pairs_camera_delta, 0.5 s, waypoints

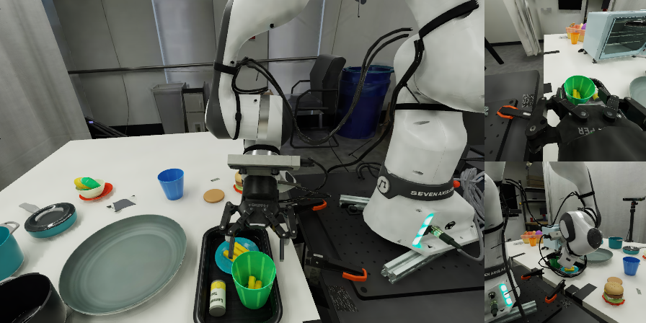R 25 179 433, -9 83 -54, -99 -3 13, 88. Camera 449, -4 -88 -48

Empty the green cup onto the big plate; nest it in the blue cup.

position x=-8 y=+16 z=-25 rotation rx=+0.4 ry=+0.7 rz=+0.6 grip=-1
